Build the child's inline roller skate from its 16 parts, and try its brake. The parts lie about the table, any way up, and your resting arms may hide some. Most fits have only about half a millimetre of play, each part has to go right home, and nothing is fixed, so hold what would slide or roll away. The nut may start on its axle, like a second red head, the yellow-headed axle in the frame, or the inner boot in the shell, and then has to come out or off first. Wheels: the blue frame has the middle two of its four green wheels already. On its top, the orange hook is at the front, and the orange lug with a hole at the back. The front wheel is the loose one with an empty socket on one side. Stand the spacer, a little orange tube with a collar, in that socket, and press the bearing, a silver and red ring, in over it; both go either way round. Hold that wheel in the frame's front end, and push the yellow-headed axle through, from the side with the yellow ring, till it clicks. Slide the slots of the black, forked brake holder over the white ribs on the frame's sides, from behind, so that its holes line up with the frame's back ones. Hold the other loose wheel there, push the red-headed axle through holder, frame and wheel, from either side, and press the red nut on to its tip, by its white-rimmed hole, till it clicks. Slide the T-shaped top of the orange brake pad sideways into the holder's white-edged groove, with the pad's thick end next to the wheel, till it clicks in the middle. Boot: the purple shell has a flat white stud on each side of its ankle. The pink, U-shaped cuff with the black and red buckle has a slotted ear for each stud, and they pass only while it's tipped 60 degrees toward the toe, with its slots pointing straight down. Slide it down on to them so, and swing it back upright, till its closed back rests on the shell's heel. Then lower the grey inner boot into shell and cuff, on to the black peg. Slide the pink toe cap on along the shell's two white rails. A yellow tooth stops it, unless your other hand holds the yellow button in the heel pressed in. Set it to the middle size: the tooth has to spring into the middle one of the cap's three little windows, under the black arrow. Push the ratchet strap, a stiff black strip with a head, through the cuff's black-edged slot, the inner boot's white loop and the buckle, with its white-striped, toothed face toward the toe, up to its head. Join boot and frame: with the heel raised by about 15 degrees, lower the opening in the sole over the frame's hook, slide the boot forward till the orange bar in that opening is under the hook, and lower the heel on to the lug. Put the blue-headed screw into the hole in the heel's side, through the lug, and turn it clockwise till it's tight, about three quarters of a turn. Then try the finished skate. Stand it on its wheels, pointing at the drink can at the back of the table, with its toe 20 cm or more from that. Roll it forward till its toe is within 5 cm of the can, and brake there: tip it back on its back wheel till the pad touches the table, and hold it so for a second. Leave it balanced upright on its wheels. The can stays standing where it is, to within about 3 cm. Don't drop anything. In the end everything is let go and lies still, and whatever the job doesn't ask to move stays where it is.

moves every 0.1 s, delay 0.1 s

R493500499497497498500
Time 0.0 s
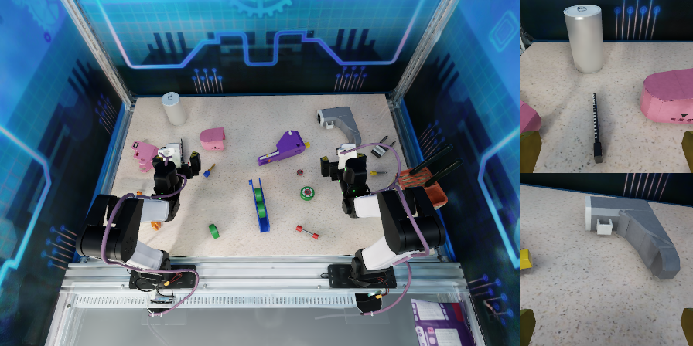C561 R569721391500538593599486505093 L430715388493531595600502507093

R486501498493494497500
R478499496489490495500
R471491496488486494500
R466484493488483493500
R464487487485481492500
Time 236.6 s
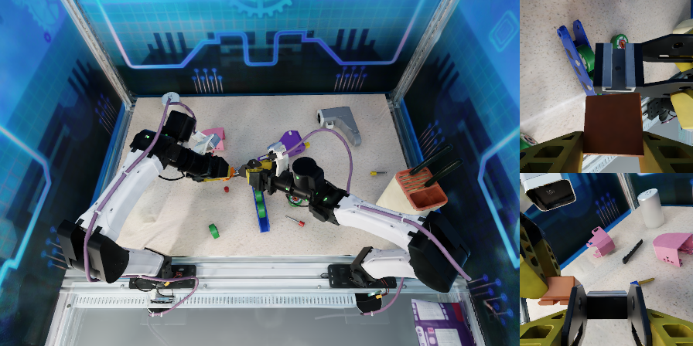C561 R493684356416522549554540574040 L476685349565576505576437481034

L504498501
L504498501
L503498501
L502499500
hold
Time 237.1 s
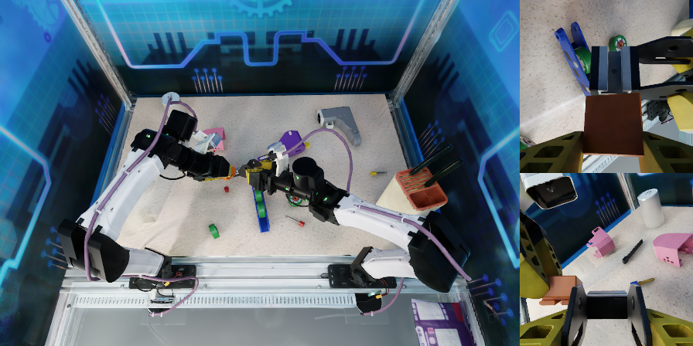C561 R493683356416522550554540574040 L477685349565576505575437480034

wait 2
L502500500
L502501502
L503501502
L504501503
L503499502
L502499501
L503499501500501501490
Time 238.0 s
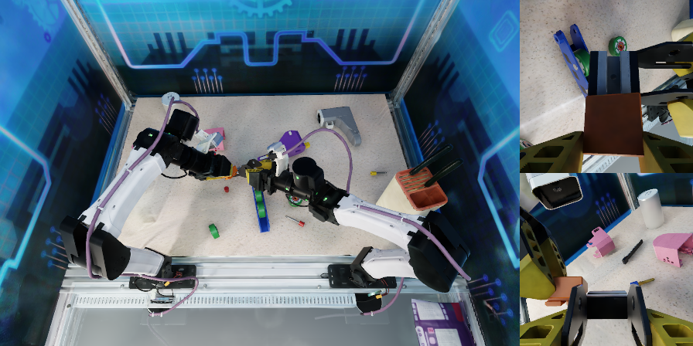C561 R493684356416522550554540574040 L478686350565576505575437480034

L504499501501501502490
L503499502502501503490
L501500501501501503490
L500500501
L499500500500500501490
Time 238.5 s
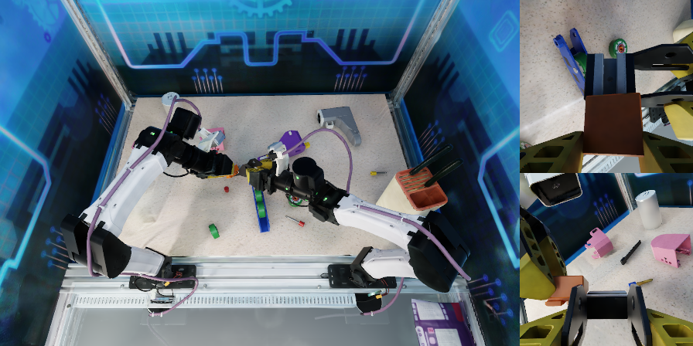C561 R493684356417522551555540573040 L479685351564577506576439478034

R499500498 L498500498499500499490
R499500498 L497501497498499498490
R499500498 L497502497497499497490
L498504495496498495490
L499504497496498495490
L500505498496498495490
L500502500497498497490
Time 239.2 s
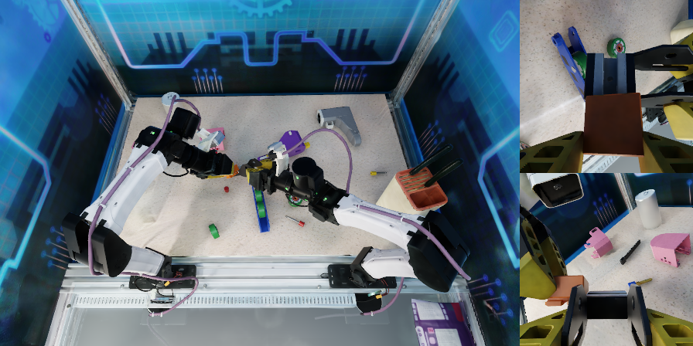C561 R493684356417523551555540573040 L478686351565576504575437480034

L501500501498499497490
L501499500499500499490
L501498499500500500490
L502498498501501501490
L501498497502501502490
L501499497503501503490
L501500497503502503490
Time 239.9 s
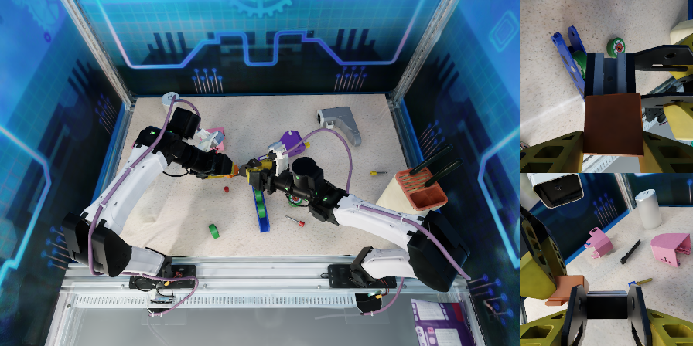C561 R493684356417523550555540573040 L479686351565576505575437480034

L500501499503502503490
R500498499 L499500501502501502490
R500497499 L499500502501501500490
R500497499 L499500504
R500497499 L499500503500500498490
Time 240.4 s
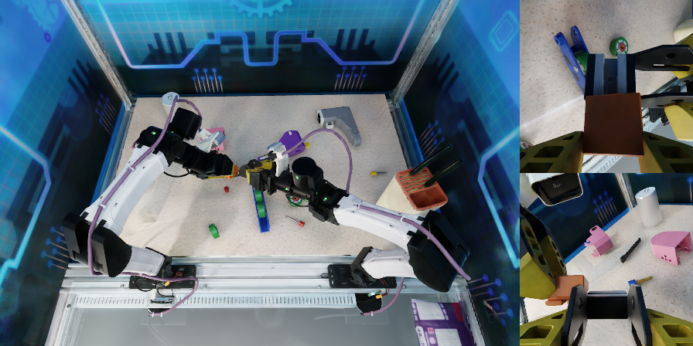C561 R493684356417523550555540573040 L479686351564577505576438479034

R500498499 L499500502498499496490
R500497499 L500499499498499495490
R500498499 L500499497497498495490
L502501499499499497490
L503502502500500499490
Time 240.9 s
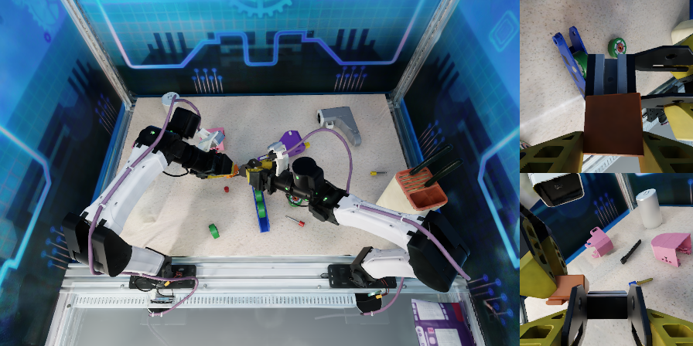C561 R493684356416523550555540573040 L478686351565576505575437480034

L503502502
L502502502
L502502502
L502502502
L502502502
L502502502
L502502503
L502502502
L502502502
L501502502
L501502502
L501501502
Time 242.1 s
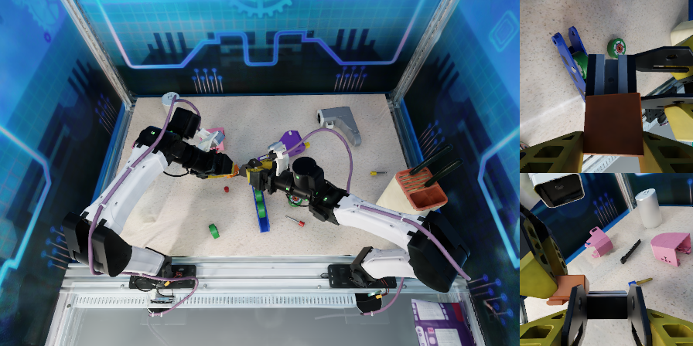C561 R493684356417523550555540573040 L479686351565576505575437481034

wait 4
L498500499500501500490
L497499496500502499490
L497500496
L497500496
R499499499 L498499495
R499498499 L498499495
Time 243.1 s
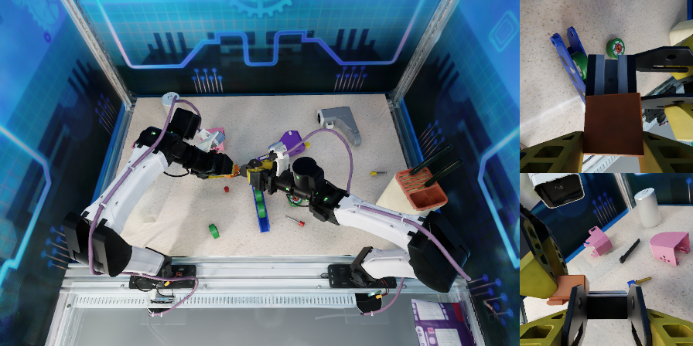C561 R493684356417523550555540573040 L479686351566575504574436480034

R499498499 L498499495
R499499499 L497499495
R499498499 L499499497
R499498499 L500500498
R499498500 L500500498
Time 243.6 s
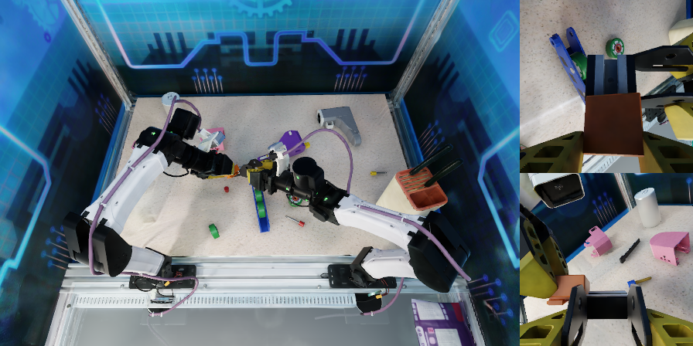C561 R493684356417523550555540573040 L479686351566575504574436479034

R499499500 L500500498
R499498500 L499500499500501502490
L499501501501502503490
R499498500 L499502501502502504490
R499499500 L500503502502501504490
L500502501501500504490
L500502499500500503490
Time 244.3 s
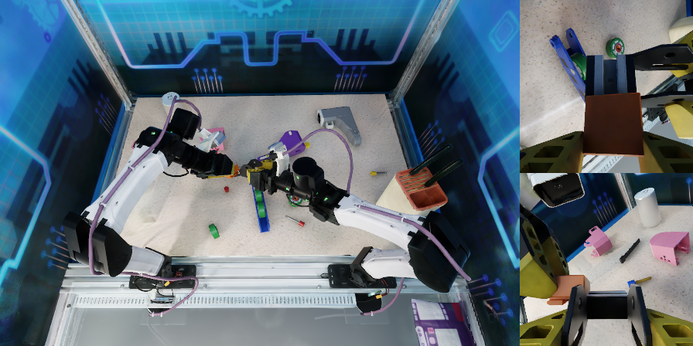C561 R493684356417523550555540573040 L479686352566575504574436477034

L500500499499499502490
L500499499498499501490
L500498500497498500490
L500497500496497498490
L501498501496497498490
L502499502495497497490
L503501501496498497490
R504504505500503499490 L502504499495498498490
R504504506500504499490 L501504498497499500490
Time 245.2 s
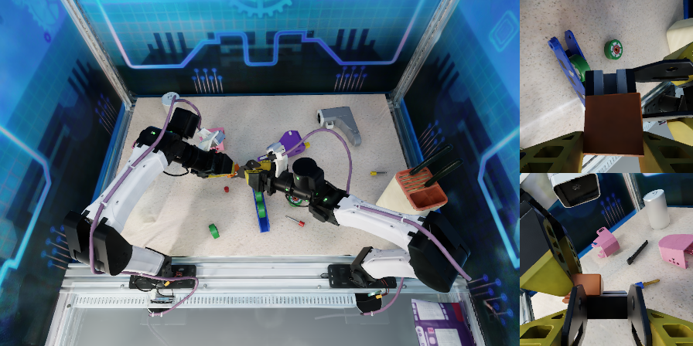C561 R492683355415521548552540576040 L479686352567574504573435478034

R504503506500504499490 L500504497498499501490
R504503506500503499490 L498502498499500503490
R504503505500503499490 L496501498500500504490
R503503505500503499490 L496500499500500505490
R503503505500503499490 L497499499501501506490
R503503505500503499490 L499499499501501506490
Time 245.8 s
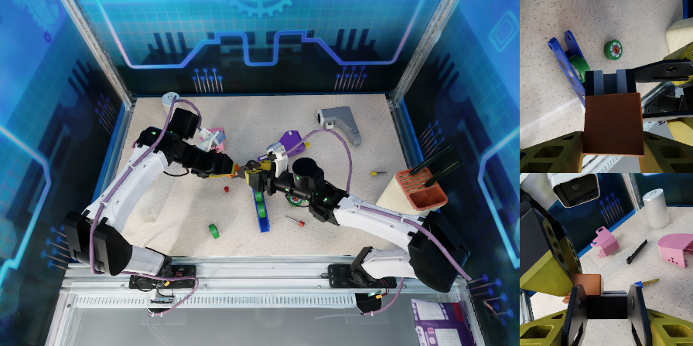C561 R492683355415521548552540575040 L479686352567574504572435477034

R503503504 L501499499500500506490
R503503503 L501501498499500504490
R502503503 L502502497497499502490
R502503502 L501501496496498501490
R502503502 L500501495495497500490
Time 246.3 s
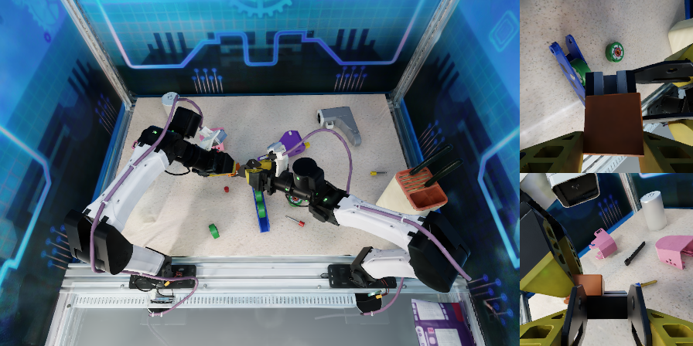C561 R492683355415521549553540575040 L480686353567574506573436475034

R502504502 L498501494494497499490
R501504501 L496501494493497498490
R501504501 L497502495494498500490
R501504501 L500503495496500502490
R501504501 L499503495496500502490
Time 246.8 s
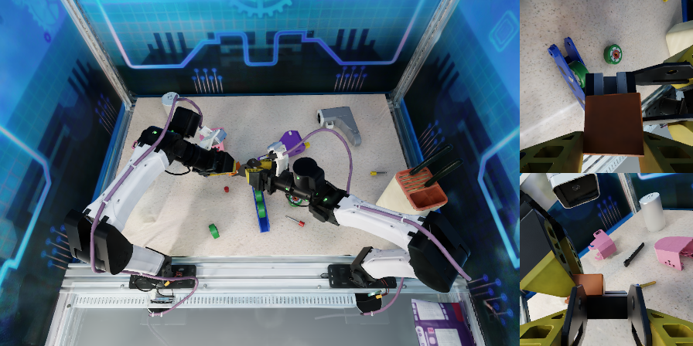C561 R492683356416521550553540575040 L480686354567574506572435476034

R501504500 L499503496496499502490
R501504500 L498503496496499502490
R500503500 L498503496496499502490
R500504500 L498503495496499503490
R500503500 L498503495496499503490
R500503500 L498503495496499503490
R500503500 L497502495496499502490
R500502500 L497501495496499502490
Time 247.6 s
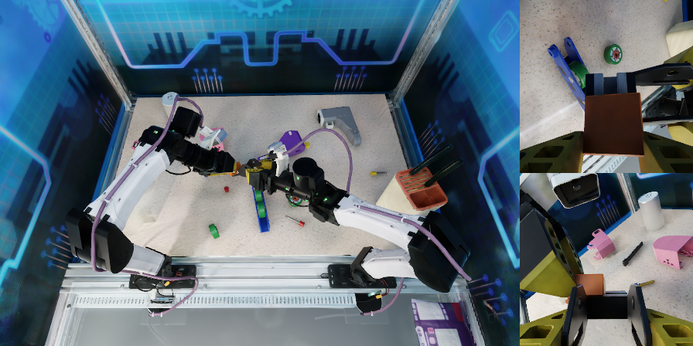C561 R493683356416521550554540574040 L480687354567574505572435476034

L497500496497499502490
L498500497498499502490
L498500497
L498500497
L498500498
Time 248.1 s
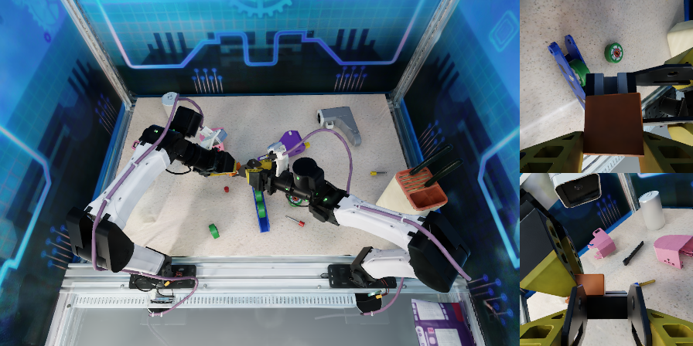C561 R492683356416521549554540575040 L480687354567574504573436477034

L498500498
hold
hold
hold
L500500500500500500509
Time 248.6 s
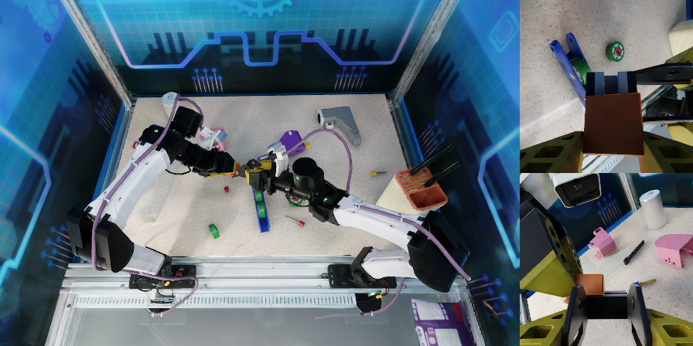C561 R492683356416522549553540575040 L480687353566575504574436478034

hold
L500500500500500500514
hold
L500499502501500500496
L501498505502500499488
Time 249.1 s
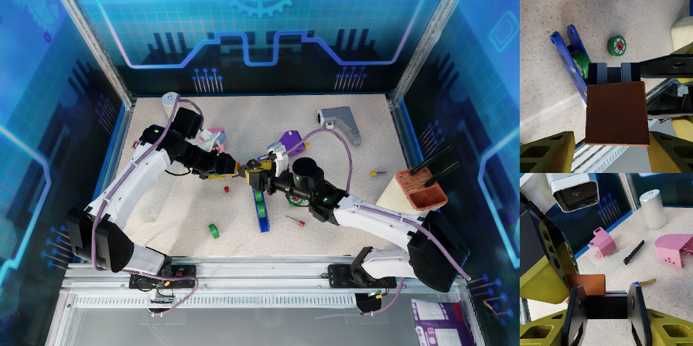C561 R492683356416522549553540575040 L479687352565576502574436480045

L501498505502500499493
L501498505
L501498505
L501498505
L501499504
L501500504
